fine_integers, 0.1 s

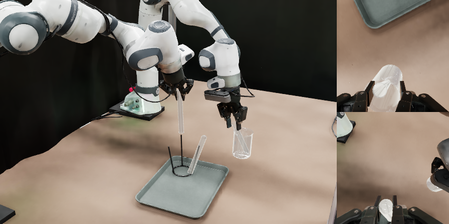R 367 163 279, -3 52 -85, 97 23 11, 20. L 551 289 142, 16 2 -99, -92 36 -14, 47. Camera 954 -1038 767, -43 82 -38, 88 47 0
36675,16268,27873,-16559,-21604,-5821,2044,55070,28882,14176,-16973,24730,-1127,4655

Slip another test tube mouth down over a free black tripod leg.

36807,16204,27710,-16587,-21607,-5771,0,56028,28781,13578,-16939,24341,-857,4616
